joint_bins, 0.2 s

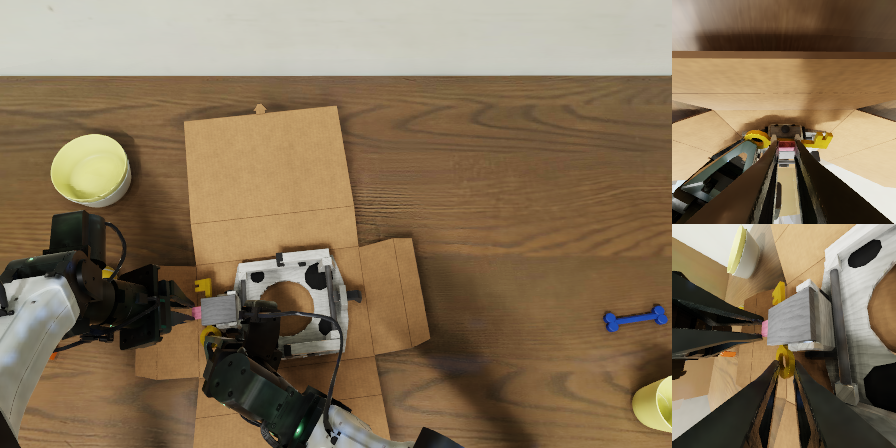R joints 61 117 55 29 9 63, 272 179 36, 53 64 -56, 9 -70 -71, 16. L joints 9 102 63 -50 31 -88, 314 221 55, 9 -49 -87, 99 15 2, 18. Camera 151 3 818, 37 0 -93, 1 -100 0

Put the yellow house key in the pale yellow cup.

128 128 128 128 128 128 16 128 128 128 128 128 128 0
